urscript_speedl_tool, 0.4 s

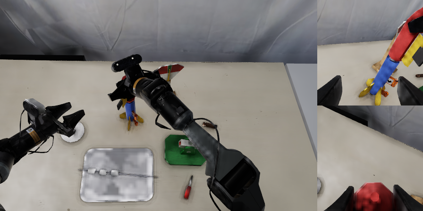R -72 644 437, -41 68 60, 83 1 56, 42. L -237 691 357, 64 26 73, 77 -33 -55, 60. Camera 926, 4 88 48, 100 -4 0

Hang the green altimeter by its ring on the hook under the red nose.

speedl(in_tool([0.014, 0.000, -0.011, 0.01, 0.06, 0.01]), a=5) # right
rq_move(255) # right
speedl(in_tool([0.000, 0.000, 0.000, 0.00, 0.00, 0.00]), a=5) # left
rq_move(98) # left
